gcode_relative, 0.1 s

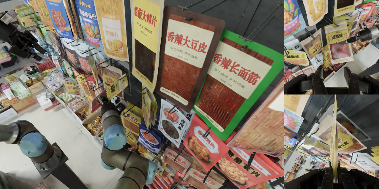R 375 125 1199, 47 82 -33, 34 -51 -79, 7. L 243 346 1419, 44 -40 -80, -67 -74 0, 50. Camera 93 -370 1816, 50 45 -73, 67 -74 1

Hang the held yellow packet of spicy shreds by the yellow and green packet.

T1 G91 G1 X7.0 Y-5.7 Z-9.0 A-3.2 B-4.2 C1.0 S0.1
